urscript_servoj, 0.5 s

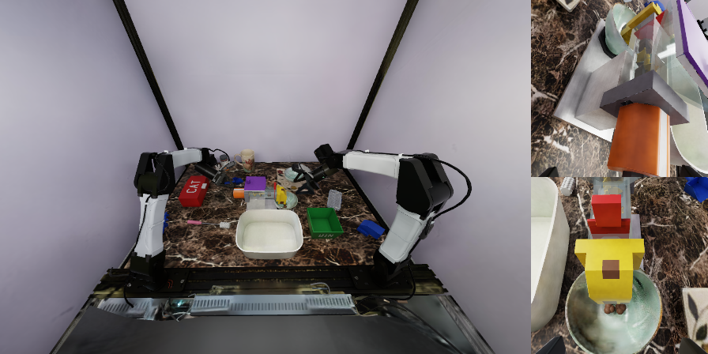R joints 23 102 78 -40 -44 -56, 335 -140 152, 3 76 -65, 100 -4 0, 77. L joints -11 130 106 -78 62 51, 368 175 126, -27 -85 -46, -69 -16 71, 80. Camera -170 14 643, 76 -1 -65, -1 -100 0
servoj([0.3941, 1.7850, 1.3652, -0.7051, -0.7661, -0.9712]) # right
rq_move(44) # right
servoj([-0.1921, 2.2658, 1.8544, -1.3667, 1.0762, 0.8896]) # left
rq_move(38) # left

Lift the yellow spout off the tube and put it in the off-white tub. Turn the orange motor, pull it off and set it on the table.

servoj([0.4869, 1.8024, 1.3330, -0.5736, -0.7270, -0.8664]) # right
rq_move(46) # right
servoj([-0.2509, 2.3161, 1.9167, -1.4981, 1.0569, 1.0311]) # left
rq_move(41) # left
